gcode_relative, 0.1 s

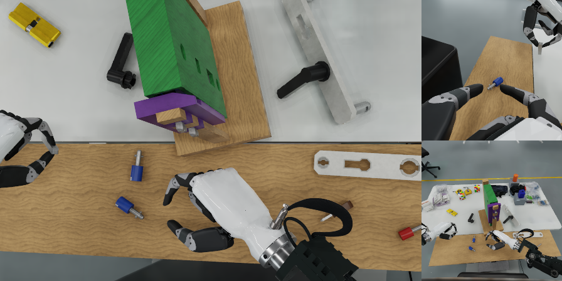R 253 46 143, -28 88 -38, 94 34 10, 21, tips -3 115 203, -4 157 209, -13 120 143, -34 125 144, -52 130 146. L 324 256 99, 7 -56 -83, 97 -16 18, 9, tips 11 121 203, 12 151 207, 20 119 144, 41 125 145, 59 131 146. Camera 317 -162 859, 6 22 -97, 12 -97 -21

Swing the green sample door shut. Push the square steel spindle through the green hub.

T1 G91 G1 X-3.2 Y12.4 Z-6.1 A0.0 B0.0 C0.0 S29.0
T2 G91 G1 X-5.5 Y-12.0 Z4.1 A-2.8 B0.1 C1.7 S0.0
